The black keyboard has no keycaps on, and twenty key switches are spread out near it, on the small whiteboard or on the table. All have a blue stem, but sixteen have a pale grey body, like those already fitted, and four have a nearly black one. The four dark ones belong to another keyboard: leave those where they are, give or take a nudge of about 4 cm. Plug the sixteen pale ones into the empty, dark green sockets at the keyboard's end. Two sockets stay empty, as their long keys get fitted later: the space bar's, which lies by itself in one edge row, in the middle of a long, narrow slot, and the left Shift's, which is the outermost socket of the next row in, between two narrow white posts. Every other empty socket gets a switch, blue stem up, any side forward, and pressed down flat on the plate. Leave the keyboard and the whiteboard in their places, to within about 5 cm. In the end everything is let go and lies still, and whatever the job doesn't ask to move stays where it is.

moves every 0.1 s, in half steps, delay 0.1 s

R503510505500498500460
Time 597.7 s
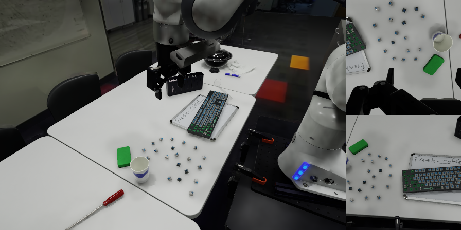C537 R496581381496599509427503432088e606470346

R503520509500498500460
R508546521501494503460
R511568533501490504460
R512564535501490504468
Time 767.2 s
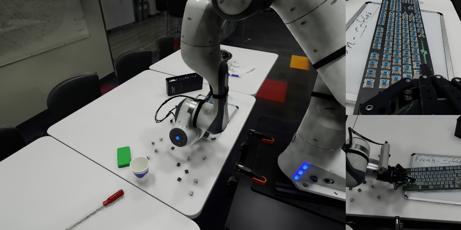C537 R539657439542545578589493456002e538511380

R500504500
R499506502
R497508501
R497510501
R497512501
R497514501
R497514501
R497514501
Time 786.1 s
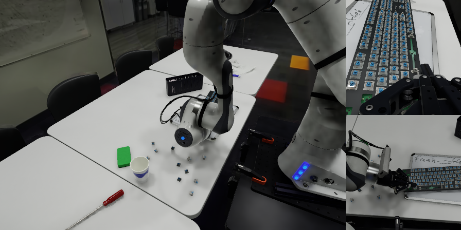C537 R545657437544546577589489455002e538509378

R496502507504498508498
R496502507504498508498
R496504507503498505498
R499504504
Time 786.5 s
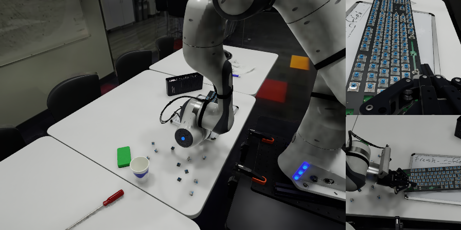C537 R545657438544545578589491455002e538510378

R499504502
R498504499
hold
hold
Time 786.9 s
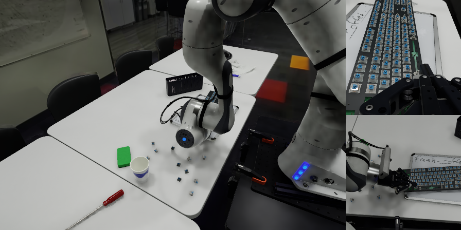C537 R545657438543545579589492456002e538510378

hold
hold
hold
hold
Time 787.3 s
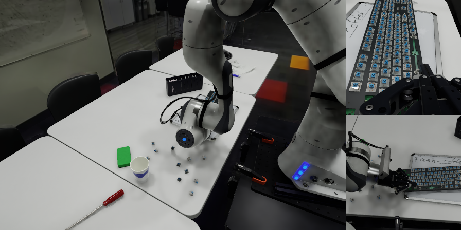C537 R545657438543546578589492456002e538510378

hold
R501502503
R503506505498496499498
R501508504
R503508503
R504510499
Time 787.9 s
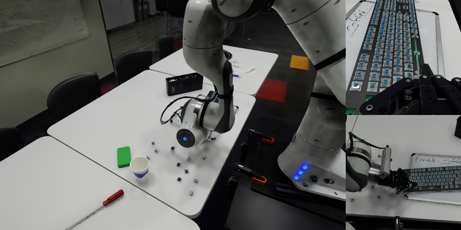C537 R545658438541546579590492457002e538510378

R503510499
R503510499
R500510500
R498510499
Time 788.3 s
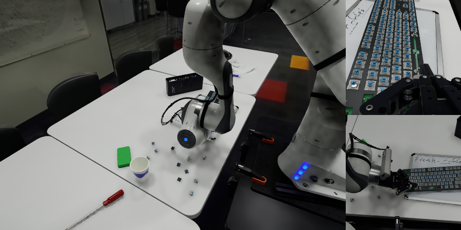C537 R545659438541546578590491458002e537511378

R497510501
R498510499
R498510499
R498508499
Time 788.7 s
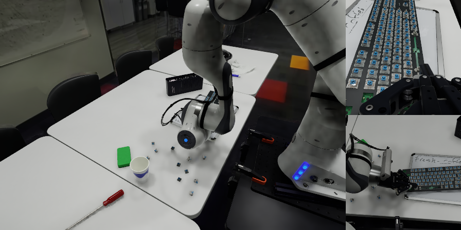C537 R545660438541546578590491457002e537512378

R498506499
R498504499
R498504499
hold
hold
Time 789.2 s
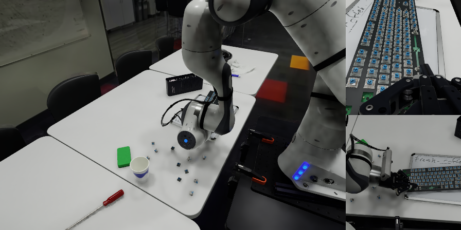C537 R545660438541546578590492457002e537512378

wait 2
R495502496
R491502495
R487502494
R488502492
R490502493
R494502492
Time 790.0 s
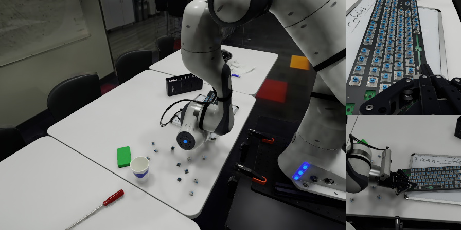C537 R544660438541546579590492458002e536513378

R494502492
R496502492
R499500496
R503500497
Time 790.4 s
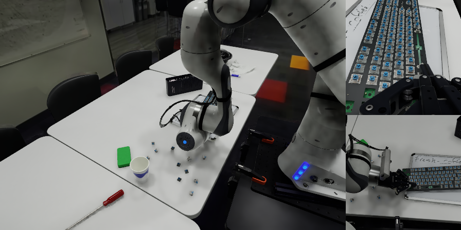C537 R543661438540546579591492458002e536513378

R505502497
R505502497
R505502497
R505502497
R505502497
R505502497
R505502497
R505502497
R504502499
R504502499
R504502499
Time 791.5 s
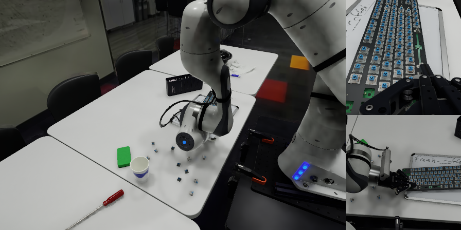C537 R543661438541546579590492458002e536513378

R504502499
R504502499
R504502499
R504502499
R507500498499502502498
R510500495
R514500494498502508498
R519502491496500511498
R521502492493500517498
R521502492490498518498
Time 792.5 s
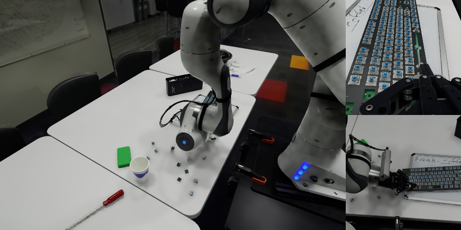C537 R544661438541546579590495457002e536513378

R517502493490498520498
R514502494487498521498
R512504495488498519498
R509504497488498517498
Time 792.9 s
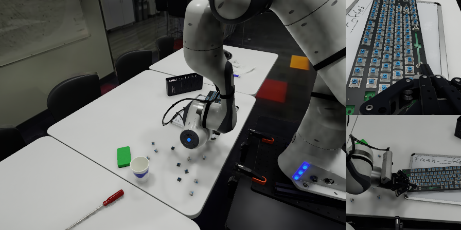C537 R545662438537551578590500457002e538511379

R509502497489498513498
R508502496491496510498
R508502496493496508498
R508502494494496506498
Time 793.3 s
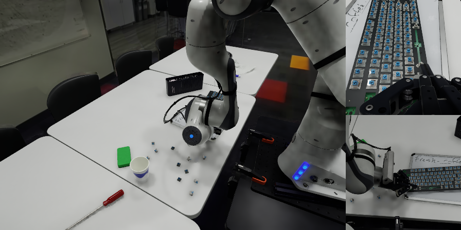C537 R545662438536553577590502456002e539510380

R508502494494496506498
R508502494494496506498
R508502496494496506498
R508502496494496506498
R506498495494496505514
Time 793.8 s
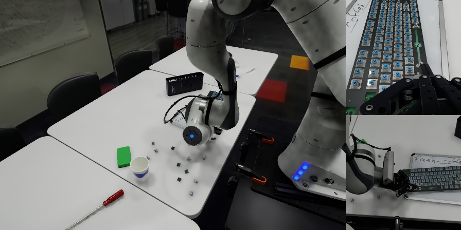C537 R545662438536553577590503456002e539510380

R503494497494496505509
R504476495494496505508
R501456498496496505500
R489440496492494506500
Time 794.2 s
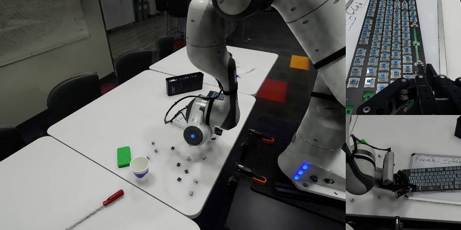C537 R546662437536554576590502456012e540508380

R478426495488494505500
R451430489479488506522
R431438480473486506523
R445452483478488504520
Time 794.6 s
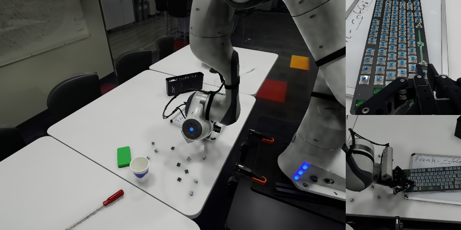C537 R540657435532560573591501459023e543503379

R440462479478488504511
R431472474478488504500
R421478471478488504500
R408478473478486504500
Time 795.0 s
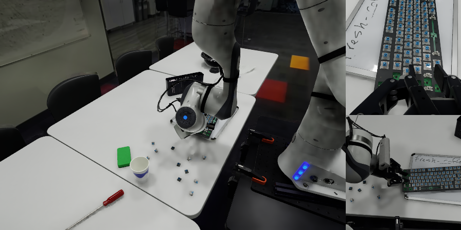C537 R531655432528568568593498463035e547499379

R402478473477484505500
R405480476477484505500
R405480476477484505500
R405480476477482505500
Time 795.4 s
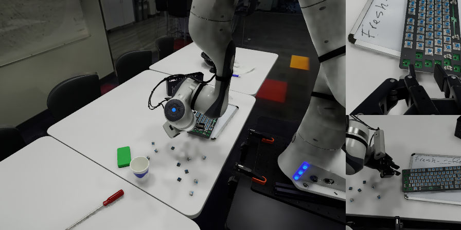C537 R517655427523575562595496469035e547498379

R407482477477482505500
R405482476477482505500
R403482476477482505500
R407484477479482506500
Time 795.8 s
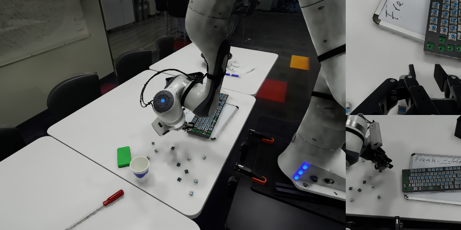C537 R504654423518582554597495476035e548498380

R405496476481482507500
R403508476481480507500
R405518474481480507500
R405532474479480506500
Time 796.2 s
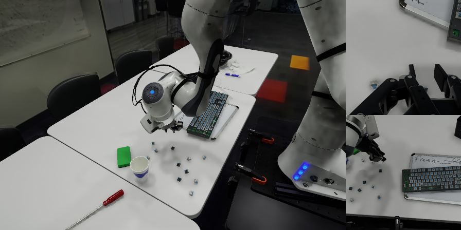C537 R491654419512588547598496483035e547500382

R407542477479480508500e477550535
R423538484484482505500
R431542487486484506500
R441542488487486507500
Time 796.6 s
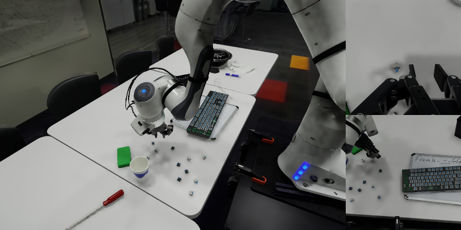C537 R481659416507592539599497489035e544506385

R449534488490486505500
R457534491492488504500
R464530493495490503500
R471526493495490503500
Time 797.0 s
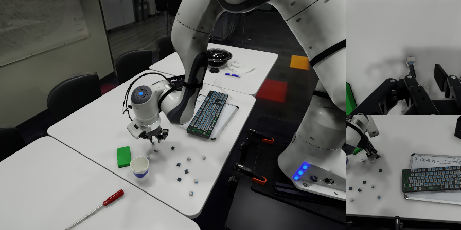C537 R476665415504593535600499492035e542511388

R477522495497492503500
R482518496499492504500
R486516498499492502500
R487514500501492503500
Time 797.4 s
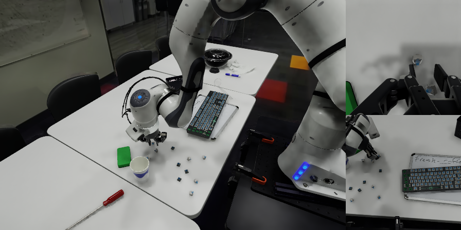C537 R474669414503594534600499493035e540515389

R487514502501492503500
R489510503501492503500
R489508503501492503500
R488502505503492503500
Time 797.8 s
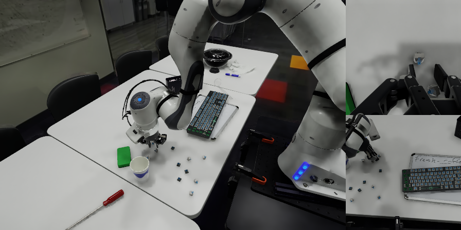C537 R474672414504594533600499493035e539517390

R488498505503492503500
R490494505503492503500
R490494505503492503500
R490494505503492503500
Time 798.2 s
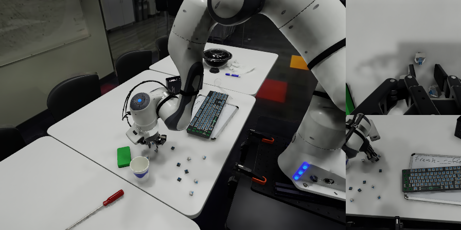C537 R474672414504594533600499493035e539518390

R491494503503492503500
R492494504504492501500
R495494503504494501500
R497494501
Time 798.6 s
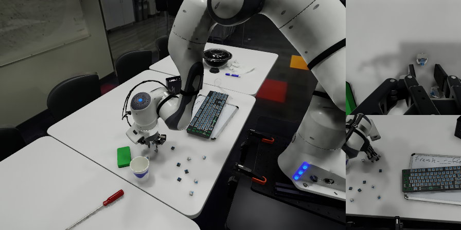C537 R473672414502594533600500495035e539518389

R497494501
R500496500
R502496501
R502496501
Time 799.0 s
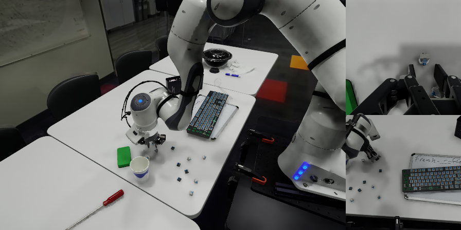C537 R472672414501594534600500497035e538518389

R502496501
R502496501
R502496501
hold
R504498499
R504500499
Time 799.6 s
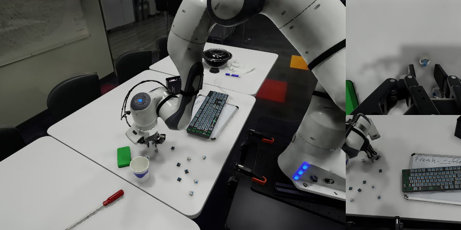C537 R472671414501594534600500497035e538517389

R505500497
R505500497
R505500497
R504500499
hold
